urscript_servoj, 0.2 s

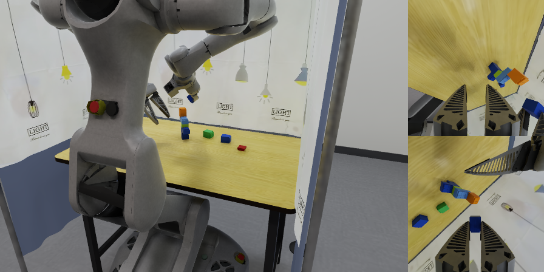R joints 24 -14 -124 -126 -26 -79 45, 568 86 206, 79 19 -59, 30 71 64, 32. L joints -45 60 154 -90 143 30 43, 449 186 124, -2 -61 -79, 92 -33 23, 58. Camera -604 -440 529, 86 35 -38, 37 -93 0
servoj([0.4232, -0.2414, -2.1697, -2.2038, -0.4606, -1.3783, 0.7847]) # right
rq_move(187) # right
servoj([-0.7795, 1.0414, 2.6856, -1.5648, 2.4884, 0.5298, 0.7421]) # left
rq_move(131) # left

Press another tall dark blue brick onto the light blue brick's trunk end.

servoj([0.4017, -0.2040, -2.2959, -2.1983, -0.8629, -1.3866, 0.9792]) # right
rq_move(255) # right
rq_move(128) # left
